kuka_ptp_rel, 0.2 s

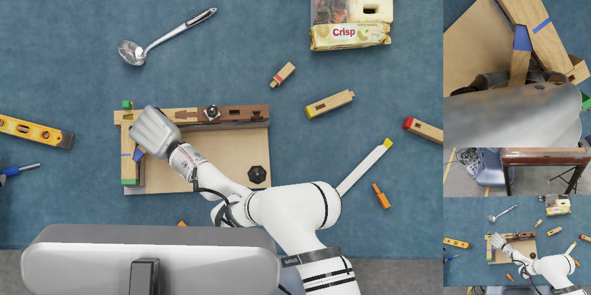R joints 97 -105 -4 -75 -27 50 -40, 410 113 86, 6 11 -99, 56 82 13, 22, tips 4 99 116, -9 120 146, -17 78 93, -35 75 87, -51 83 81. L joints -33 -68 10 -91 36 59 25, 342 472 53, 5 -17 -98, 97 25 0, 29, tips -2 89 120, 19 117 150, 18 81 75, 34 84 74, 51 87 68. Camera 226 -42 1136, 15 0 -99, 0 -100 0

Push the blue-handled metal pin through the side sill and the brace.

R: GRIP(0.0)
L: GRIP(39.5)
L: SET_thumb({thumb_x 0.3, thumb_y -0.7, thumb_z 1.5})
L: SET_index({index_x 0.0, index_y 2.0, index_z 0.6})
